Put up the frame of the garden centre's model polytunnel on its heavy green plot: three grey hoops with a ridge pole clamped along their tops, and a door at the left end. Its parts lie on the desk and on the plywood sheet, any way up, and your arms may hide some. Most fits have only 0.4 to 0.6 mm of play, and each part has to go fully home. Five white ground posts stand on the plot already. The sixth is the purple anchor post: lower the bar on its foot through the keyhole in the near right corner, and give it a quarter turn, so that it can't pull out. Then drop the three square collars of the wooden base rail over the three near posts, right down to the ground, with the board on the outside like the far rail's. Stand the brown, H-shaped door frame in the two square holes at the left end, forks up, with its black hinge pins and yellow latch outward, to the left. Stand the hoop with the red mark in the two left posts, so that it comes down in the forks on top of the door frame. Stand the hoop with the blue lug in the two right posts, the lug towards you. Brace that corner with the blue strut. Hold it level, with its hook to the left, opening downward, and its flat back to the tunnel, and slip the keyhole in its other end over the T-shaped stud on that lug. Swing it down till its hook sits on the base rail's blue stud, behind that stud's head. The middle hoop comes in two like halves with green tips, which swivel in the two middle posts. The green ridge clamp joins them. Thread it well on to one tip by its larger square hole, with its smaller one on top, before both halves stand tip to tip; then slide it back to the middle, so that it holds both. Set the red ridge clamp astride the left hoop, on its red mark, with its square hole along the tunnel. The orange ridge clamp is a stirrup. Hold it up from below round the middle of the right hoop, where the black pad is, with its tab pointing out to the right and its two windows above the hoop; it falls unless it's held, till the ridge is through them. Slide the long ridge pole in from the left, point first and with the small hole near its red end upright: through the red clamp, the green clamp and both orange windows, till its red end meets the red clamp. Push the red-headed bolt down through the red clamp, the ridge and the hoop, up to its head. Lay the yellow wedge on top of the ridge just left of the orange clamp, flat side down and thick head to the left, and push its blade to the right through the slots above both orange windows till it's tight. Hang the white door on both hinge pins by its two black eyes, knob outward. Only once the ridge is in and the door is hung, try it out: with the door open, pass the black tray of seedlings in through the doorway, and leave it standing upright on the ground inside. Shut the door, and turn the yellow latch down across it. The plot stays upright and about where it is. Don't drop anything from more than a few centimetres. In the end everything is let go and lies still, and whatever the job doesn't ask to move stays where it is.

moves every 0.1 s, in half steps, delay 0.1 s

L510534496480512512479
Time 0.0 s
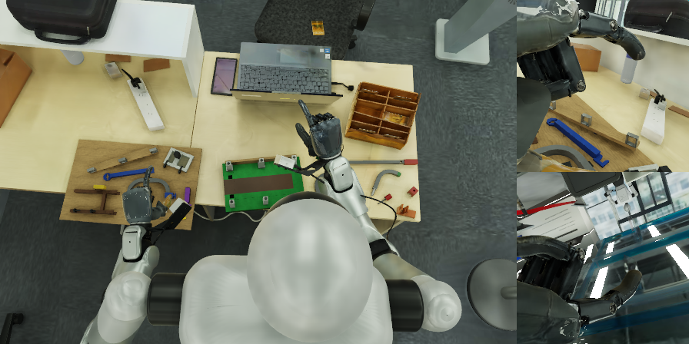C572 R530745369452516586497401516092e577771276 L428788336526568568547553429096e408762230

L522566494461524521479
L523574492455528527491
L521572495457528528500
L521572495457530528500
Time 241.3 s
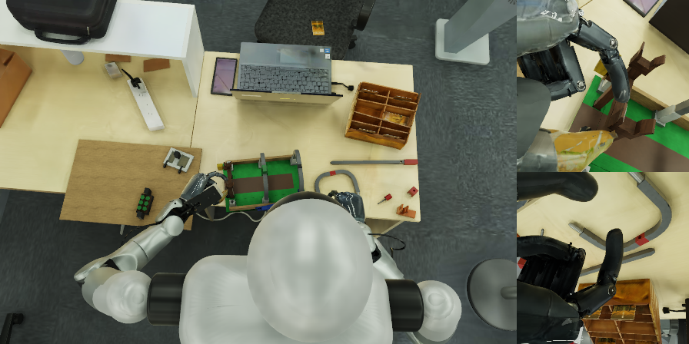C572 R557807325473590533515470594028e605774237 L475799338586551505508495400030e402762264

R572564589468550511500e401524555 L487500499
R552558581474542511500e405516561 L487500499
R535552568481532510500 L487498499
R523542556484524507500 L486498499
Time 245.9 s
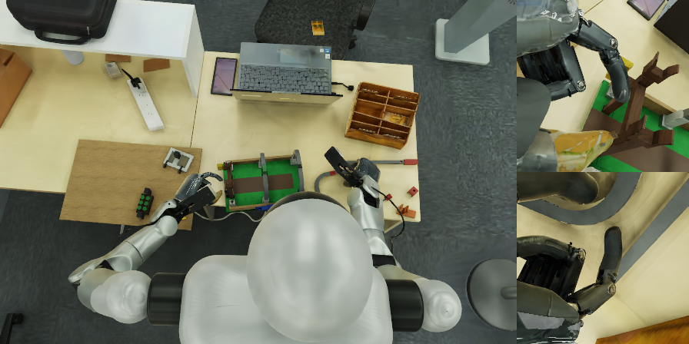C572 R579830358474595518557500582025e579774268 L472798338586551505508495400030e399760263

R500500500
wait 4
R501502498498500499492
R501502496498500499492
R501502498498500499482
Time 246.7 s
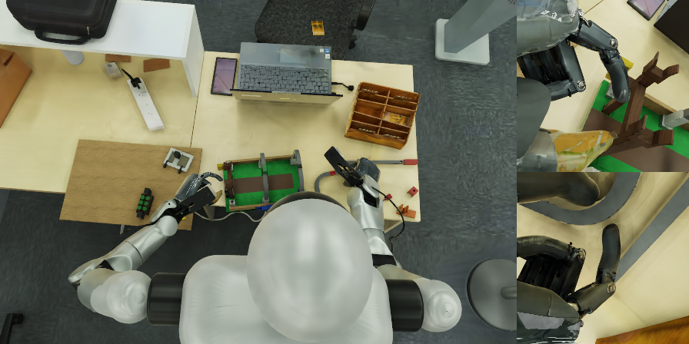C572 R579830358474595517557501582019e579774268 L472798338586551505508495400030e399760263

R501502498500500500486
R501500498500500500491
R500500500500500500491
R500500500500500500491
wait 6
R499474497499498502492 L493464497511510504494
R500446496499496504492 L486428492523520511494
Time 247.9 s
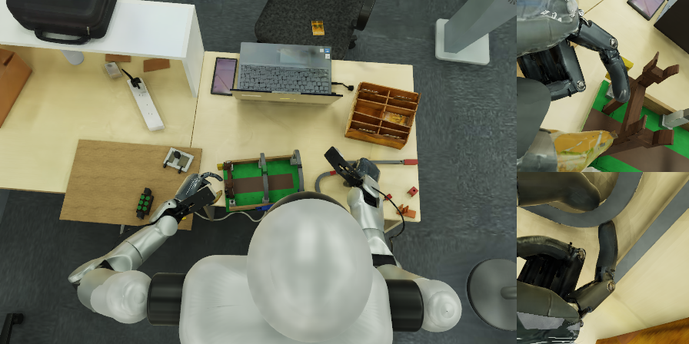C572 R579830358473595516556502583012e579775267 L472797337586551504507496400030e398760264

R493406484503482520492 L485412494533526515500
R486384471503466536492 L490414494533528515500
R480378464504462538492 L500418494533528515500
R468380466503462540492e499500504 L507420492535526516500
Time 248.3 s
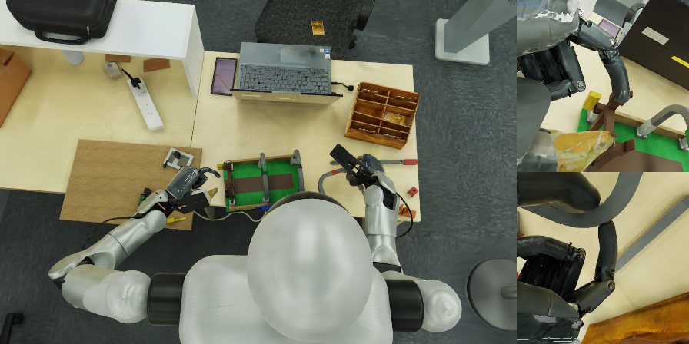C572 R575811353454588509540511591012e581776263 L471781335581558500488516402030e390752266

R449388467503460542492e482494519 L521426491533526515500
R434390472503462542492 L530430488533528515500
R420400475503462540492 L546434488533528513500
R410408477503462540492 L554438489533526513500
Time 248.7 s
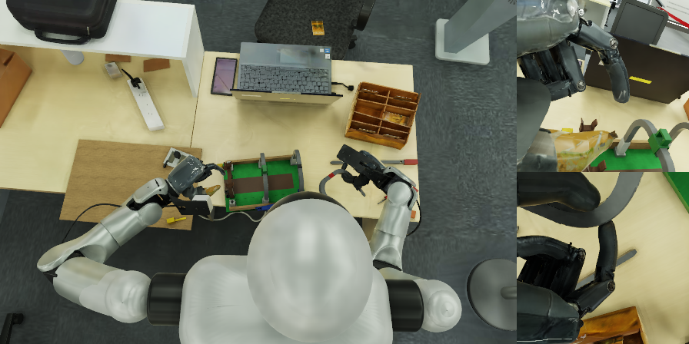C572 R564789345430571492507519598012e578775266 L476767332574567499466535413029e387747272

R397422478503464540492 L570444487533526513500
R392434479500466537492 L579446486533528513500
R384444478499466534492 L588450485532528511500
R381448479500466532492 L591454489532526511500
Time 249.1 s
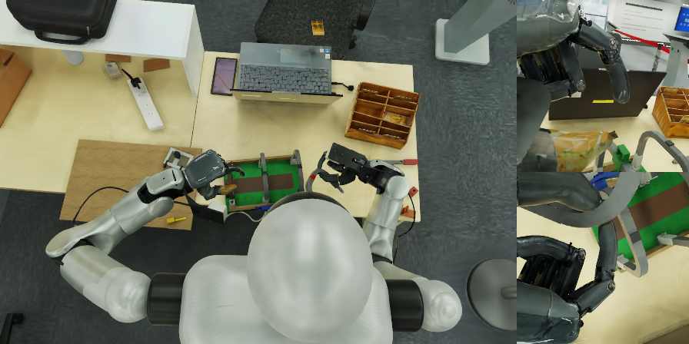C572 R543774340417549473477514596012e572772271 L489757329566575501446548431029e392747281

R377452479500466532492 L594460486529524509500
R374456480500468532492 L597462484529524507500e574514564
R425476489500482517492e502496512 L562474490518514503500e550510537
R475490497500494504492e517504505 L525484497505504498500
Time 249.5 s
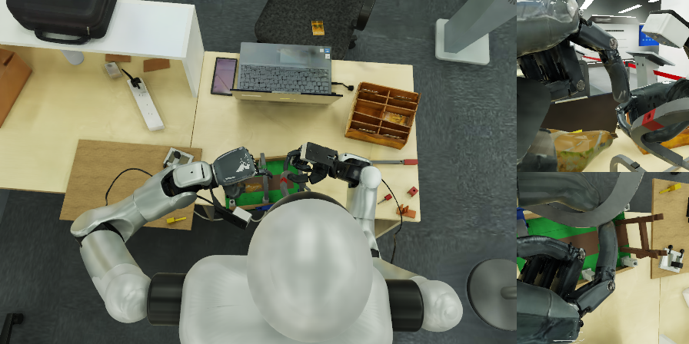C572 R520765336416531455454507589012e565770274 L506751326561579505433555451029e402749293

R504504501 L504496501
hold
hold
hold
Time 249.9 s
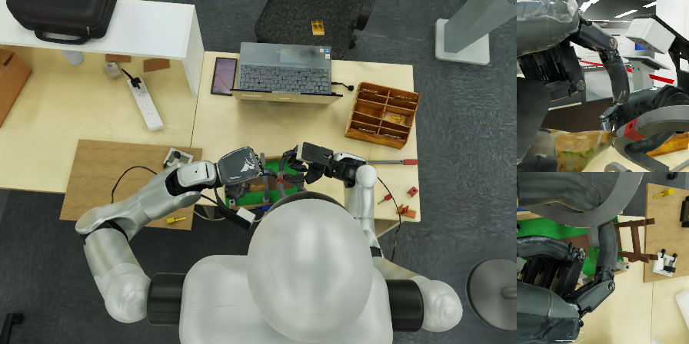C572 R518765336417530454453507588012e567770274 L508750326561579506433556452029e405750294

L514508503503504499500
L523514507503506497500
L526514506503506497500
L522510504503506499500
L518508503
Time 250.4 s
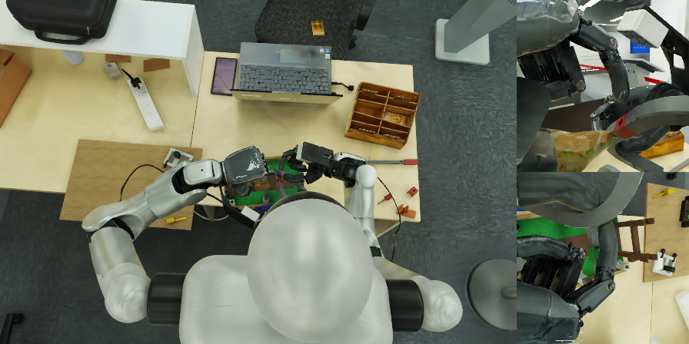C572 R518764336417530454453506588012e567770274 L511752327562578505432558455029e408751295

L512504503503502499500
L508506501
L506508500
L506510500
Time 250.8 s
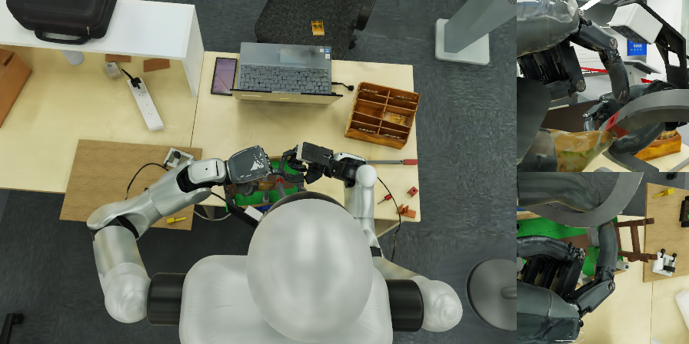C572 R518764336417530454453506588012e567770274 L514754327563578505431558457029e410752296

L509510499
L509510499
L505506498
L503504499
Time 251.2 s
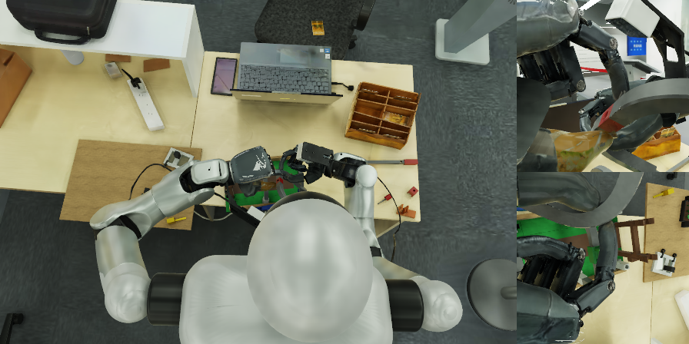C572 R518764336417530454453506588012e567770274 L515755328563578505431558457029e412752296

hold
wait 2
L499502497500502500487
L499502497500502500487
L500502500500500500481
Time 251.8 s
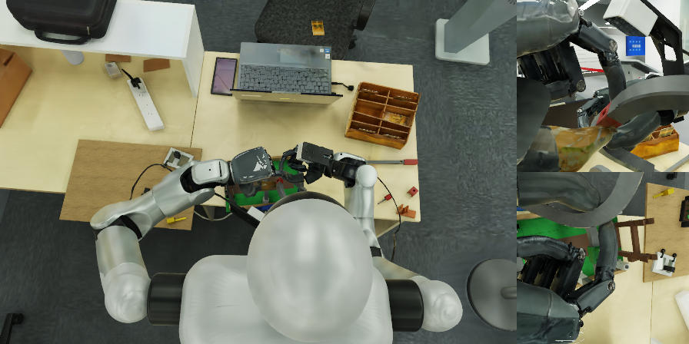C572 R518764336417530454453506588012e567770274 L515755327563578505431559457018e412752296

L500502500500500500487
L500500500500500500491
L500500500500500500491
L500500500500500500491
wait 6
R500500500500500500523
R500500500500500500523
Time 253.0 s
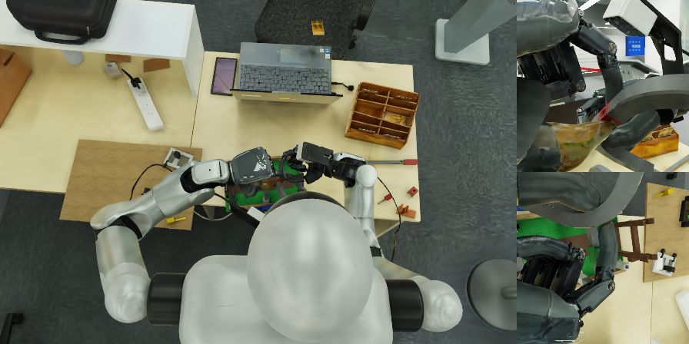C572 R518764336417530454453506588013e567770274 L515756327563577505431559457013e412753296

R500500500500500500514
hold
hold
hold
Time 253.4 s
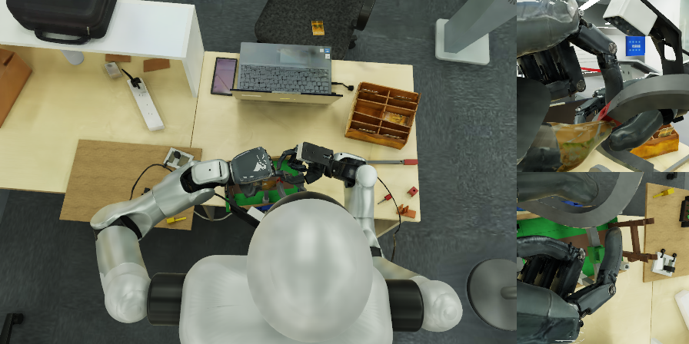C572 R518764336417530454453506588026e567770274 L515756327563577505431559457013e412753296

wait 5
R510496506
R519492512
R531490519
R537488521e554502521
R525494514e549504513
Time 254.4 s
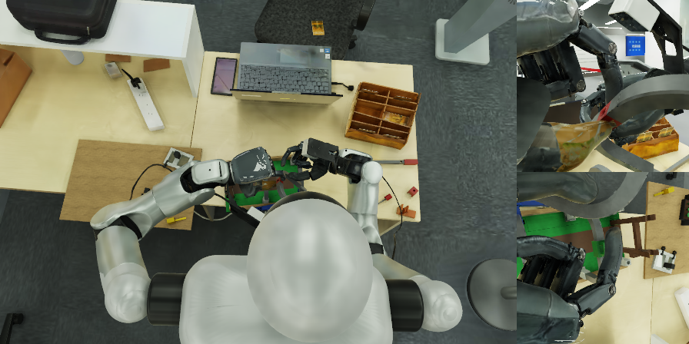C572 R522762339416529454453506588026e569769277 L515756327563577505431559457013e412753296

R511508504
R500504500
hold
hold
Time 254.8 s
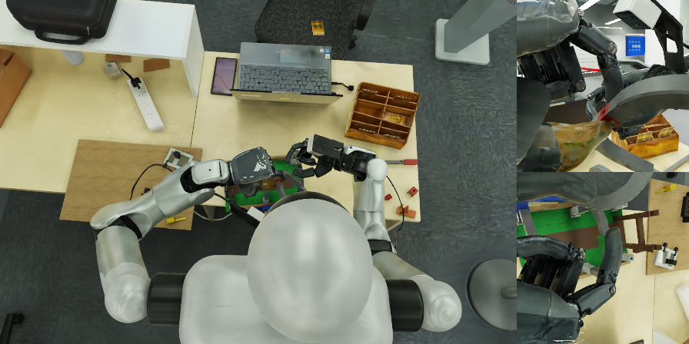C572 R525762340417530454453506588026e575770278 L515756327563577505431559457013e411751297

hold
L461488532509502514491
L420476565521506528491
L396472588531506536491
L394482589531506540491
L400506579534506544491
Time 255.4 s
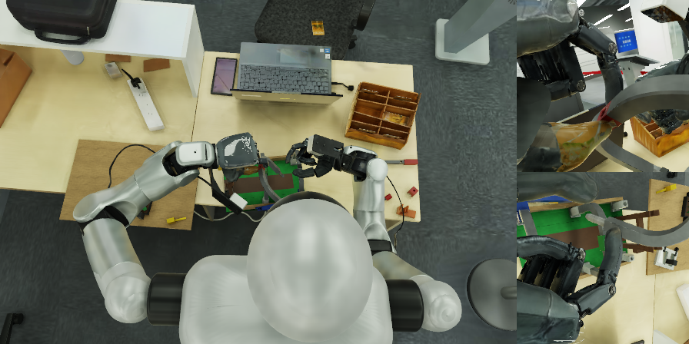C572 R525762340417530454453506588026e575770278 L501753338547587513418549469013e404741302

L404524568537506547491
L421556542537508549491e470440512
L435576528535508546491e478456506
L453596509534508544491
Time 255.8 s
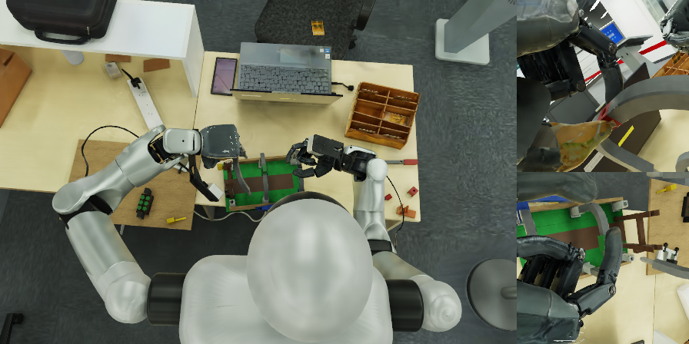C572 R525762340417530454453506588026e575770278 L484762348518592534404525484013e398730305

L468610494531508540491
L486604481521506530491
L497590481512504518491
L502550490503502508491
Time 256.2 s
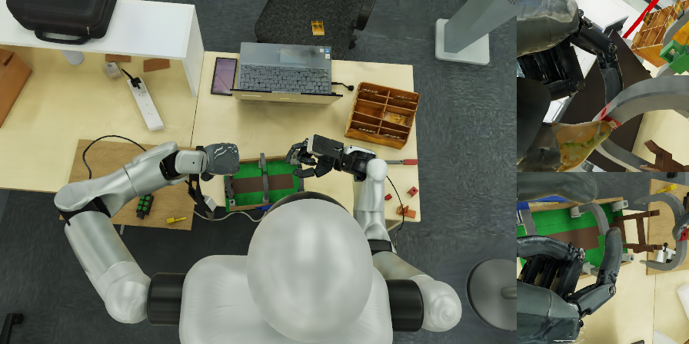C572 R525762340417530454453506588026e575770278 L478783348497586552400502491013e398731304

L502518494e507516494
Le502510494
hold
hold
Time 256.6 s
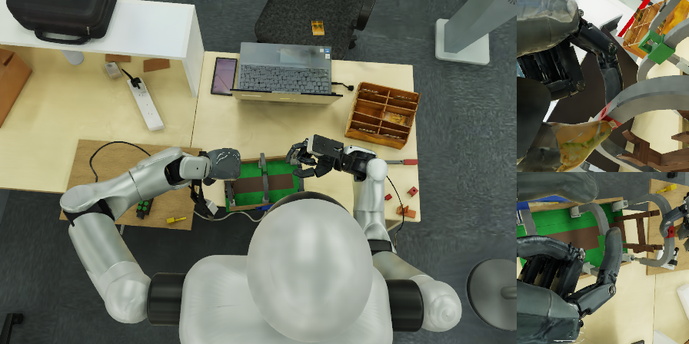C572 R525762340417530454453506588026e575770278 L478787347496585552400500492013e399734303

hold
hold
R500500500499502502531
R500500500499502502531
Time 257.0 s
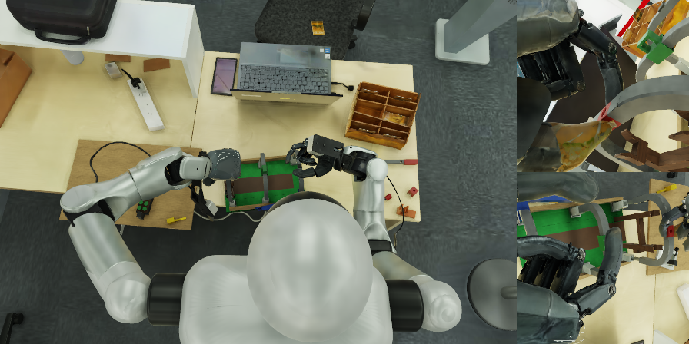C572 R525762340417530454453506588033e575770278 L478787347496585552400500492013e399734303

R500500500500500500518
hold
hold
hold
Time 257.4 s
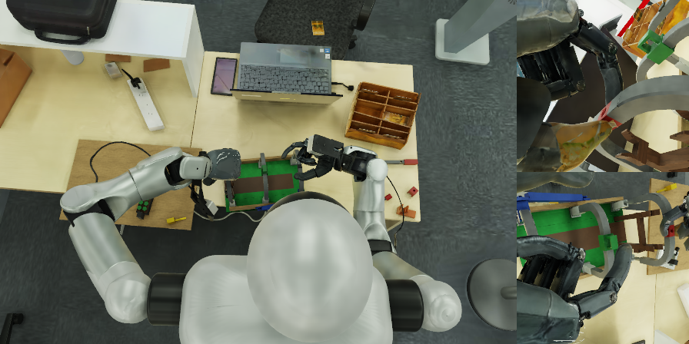C572 R525762340416530454454506588055e575770278 L478787347496585552400500492013e399734303

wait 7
R497504497501500498500e499502497
R486516492502500490500e498504493
R474532485503502482500e497506486
R465546480506502474500e495508479
R460556471509500467500e495510474
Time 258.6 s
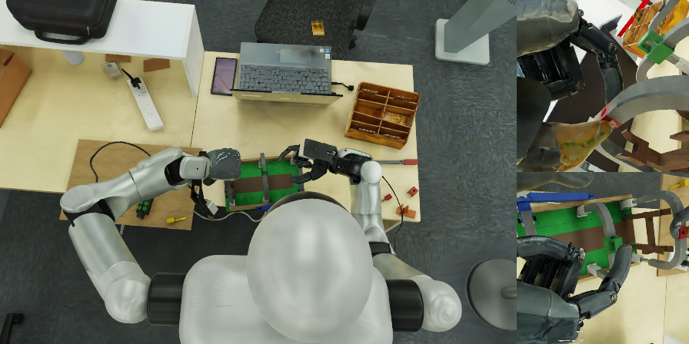C572 R521767338419539455455510589055e574771276 L478787347496585552400500492013e399734303

R454558464514500465500e495512470
R453556462518500464500e497512464
R452550457522500466500e496512462
R455538456527498470500e496512462
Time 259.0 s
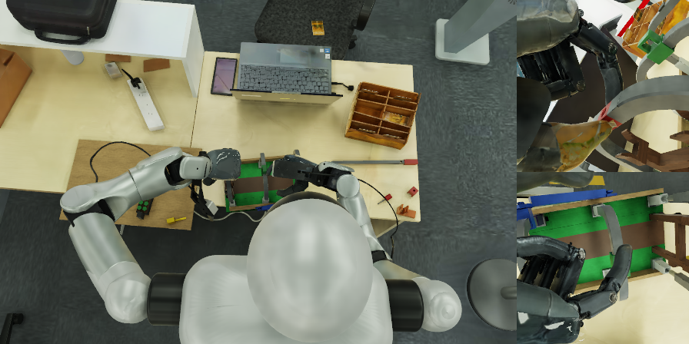C572 R512779332433564462459511591055e573773270 L478787347495585552400500492013e399734303

R456526453529496475500e496510462
R459516456530496479500e496508462
R463508457528496483500e496508466
R467500463526496489500e498506471
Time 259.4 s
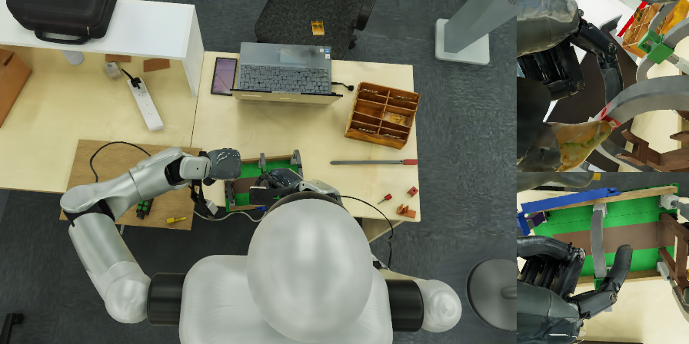C572 R504784324447581477459499591055e572775263 L478787347496585552400500492013e399734303

R475496471519496495500e498504478
R486496481512498498500e499502487
R495498491e500502494
hold
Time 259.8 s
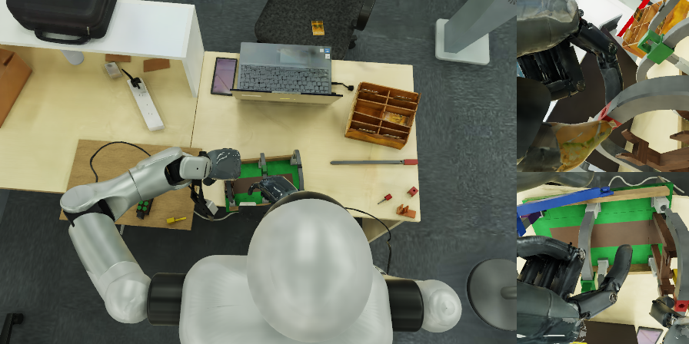C572 R500784319451586486457490590055e572775259 L478787347495585552400500492013e399734303

hold
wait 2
R500534500
R500570500
R503558497
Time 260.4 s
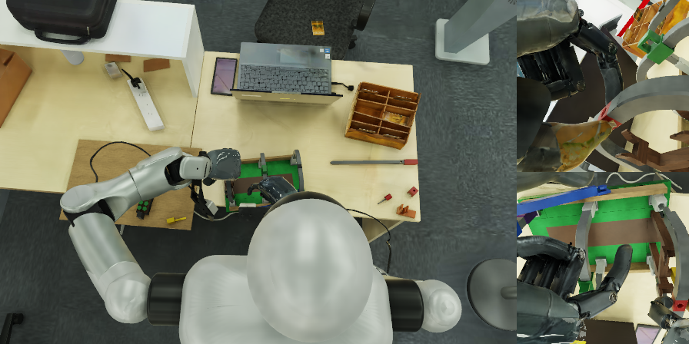C572 R499787319449585487457488590055e573776259 L478787347495585552400500492013e399734303

R501522498
hold
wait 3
L500500500501498498491
L500502500500496496491
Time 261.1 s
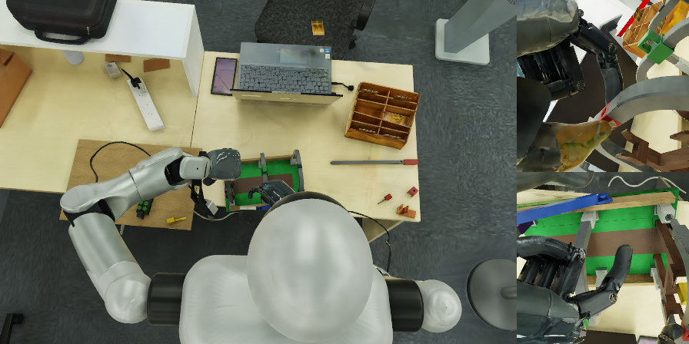C572 R500792319450586486457490590055e575776258 L478787347496585552400500492013e399734303

hold
hold
hold
hold
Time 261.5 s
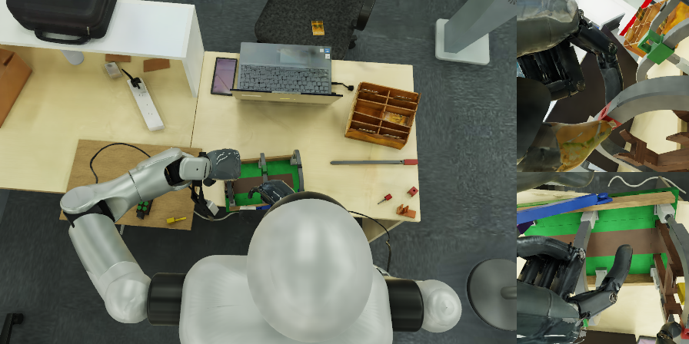C572 R500792319450586486457490590055e575776258 L478787347496586552400501490013e399735303

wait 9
L501502498
hold
hold
hold
hold
hold
L502504501
L500506500
L500508500
L502508501
L502508501
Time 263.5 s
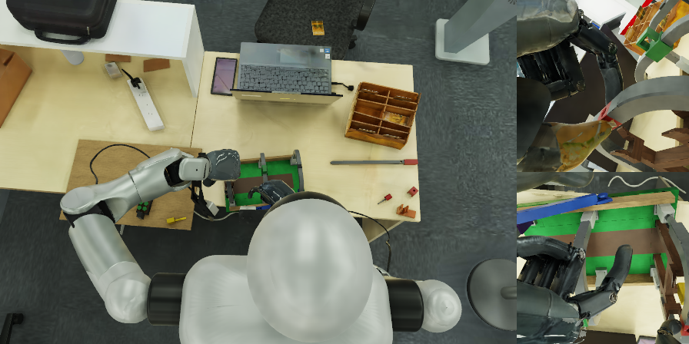C572 R500792319450586486457490590055e575776258 L478788347496586552401501490013e399735302

L503508499
L501510498
L501512498
L500510500
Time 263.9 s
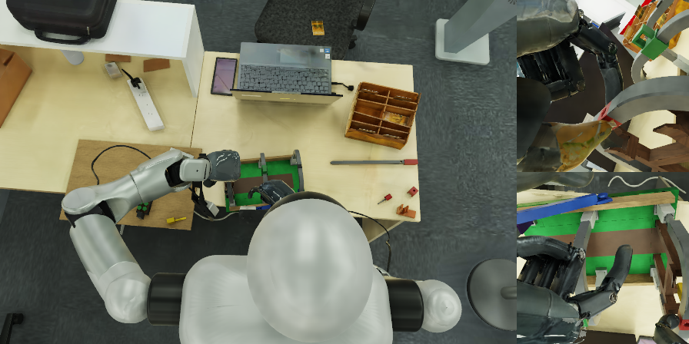C572 R500792319450586486457490590055e575776258 L478790347496585552401502490013e399736302

L500510500
L503512499
L503514499e505514493
L501510498e503512493
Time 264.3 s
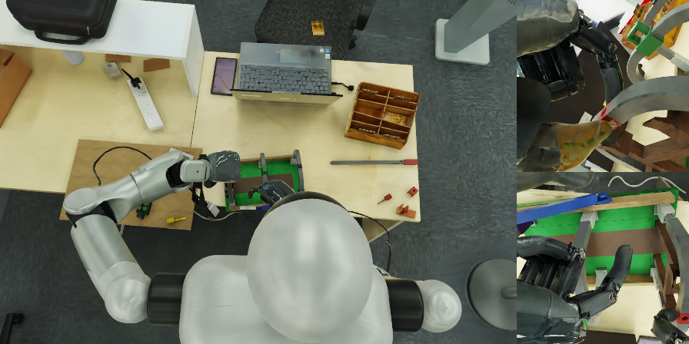C572 R500792319450586486457490590055e575776258 L478792347496585552401502490013e400737302

L501510498
L500510500
L500508500
L501508498
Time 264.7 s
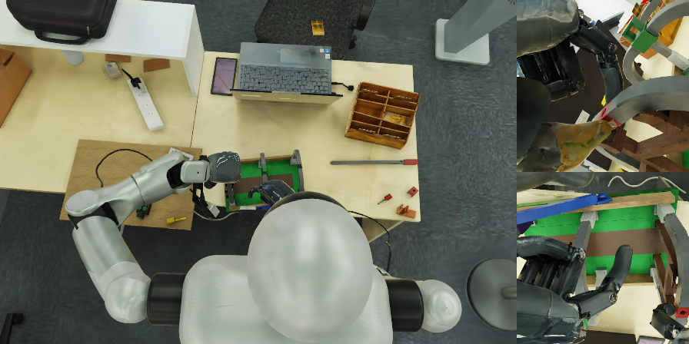C572 R500792319450586486457490590055e575776258 L478794347496585552401502490013e400739301

L501510498
L501510498
L501510498
L500508500
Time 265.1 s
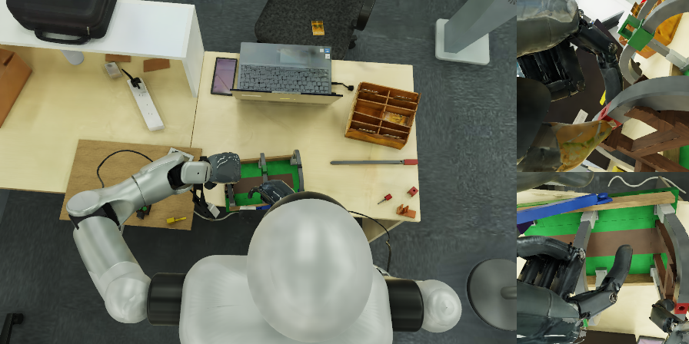C572 R500792319450586486457490590055e575776258 L478795347496585552401502490013e401739301

L500504500
L500500500
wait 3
L500500500500500500521
L500500500500500500521
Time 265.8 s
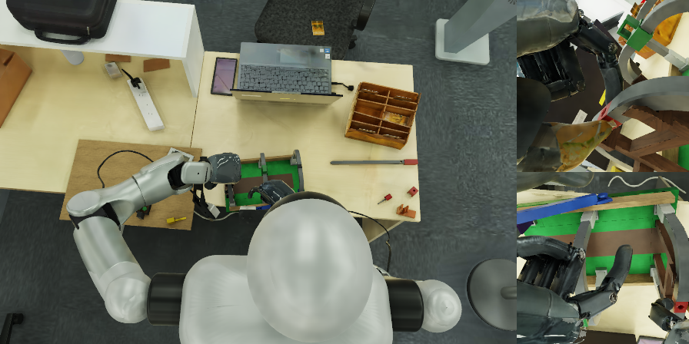C572 R500792319450586486457490590055e575776258 L478795347496585552400502490013e401739301

L500500500500500500514
hold
hold
hold
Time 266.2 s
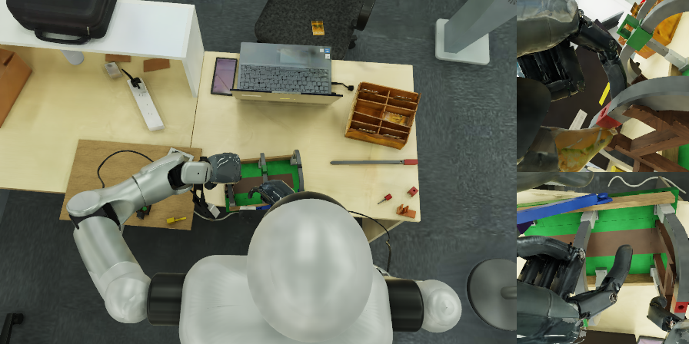C572 R500792319450586486457490590055e575776258 L478795347496585552400502490024e401739301

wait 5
R552494499500506500480 L500490500
R603488500500512500480 L501478498
R631492500500518500490 L497464497
R630494498500518500500 L494458498501498498500
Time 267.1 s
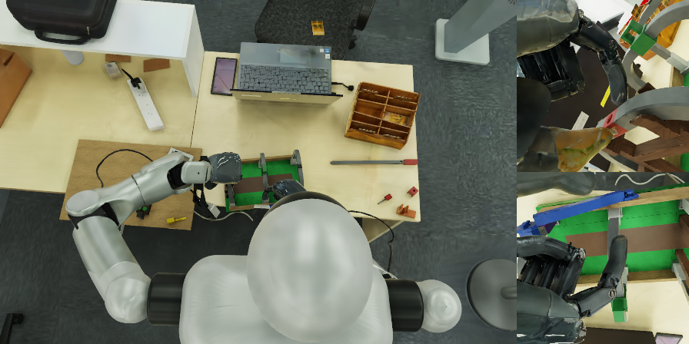C572 R512790319449585489462489592040e582777254 L479792346497586552400502490024e400738301

R630496498500518500500e553500442 L477462497499486491500
R629496500500518500500e546496443 L462472493498476484500
R628498497500518500500 L451484489496470483500
R630498498501518498500 L449490486494470483500
